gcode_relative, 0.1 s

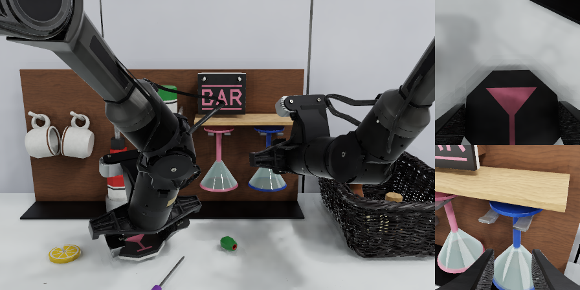R 536 -91 132, 92 30 -24, 31 -95 -1, 32. L 439 139 21, 50 28 -82, 50 -86 1, 73. Camera -185 29 355, 96 -2 -28, -2 -100 0

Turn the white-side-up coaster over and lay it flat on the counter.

T1 G91 G1 X-0.7 Y0.1 Z0.0 A0.0 B0.0 C0.0 S31.1
T2 G91 G1 X0.0 Y0.0 Z0.0 A0.0 B0.0 C0.0 S62.4
